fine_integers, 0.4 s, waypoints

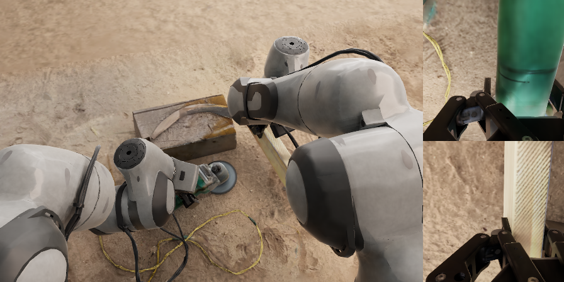R 583 -302 106, 5 3 -100, -25 97 1, 31. L 478 -57 40, 13 -30 -94, 94 35 2, 65. Camera 59 -30 963, 52 -12 -85, -22 -98 0
58258,-30190,10569,-3961,30657,317,3123,47799,-5699,4030,16246,23339,-2557,6536

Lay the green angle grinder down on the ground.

58332,-30198,10452,-3962,30676,300,5,47711,-5557,8150,16239,23334,-2544,2560
